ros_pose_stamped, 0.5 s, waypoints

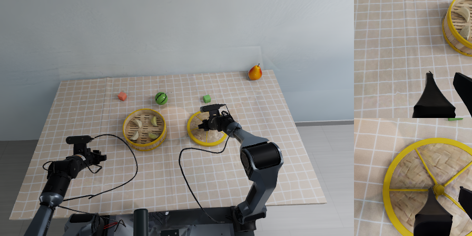R 418 -222 64, 48 8 -87, 17 -99 0, 40. L 248 292 167, 56 -2 -83, -2 -100 0, 34. Camera -89 -42 933, 54 -2 -84, -6 -100 -2
right_pose: {position: {x: 0.4185, y: -0.2222, z: 0.0641}, orientation: {x: -0.964, y: -0.080, z: -0.253, w: 0.023}}
right_gripper: {position: 0.0403}
left_pose: {position: {x: 0.2477, y: 0.2919, z: 0.1670}, orientation: {x: 0.956, y: -0.011, z: 0.292, w: 0.006}}
left_gripper: {position: 0.0337}

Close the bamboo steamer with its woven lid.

right_pose: {position: {x: 0.4271, y: -0.2175, z: 0.0502}, orientation: {x: -0.963, y: -0.086, z: -0.253, w: 0.022}}
right_gripper: {position: 0.0415}
left_pose: {position: {x: 0.2476, y: 0.2918, z: 0.1671}, orientation: {x: 0.956, y: -0.011, z: 0.292, w: 0.006}}
left_gripper: {position: 0.0345}
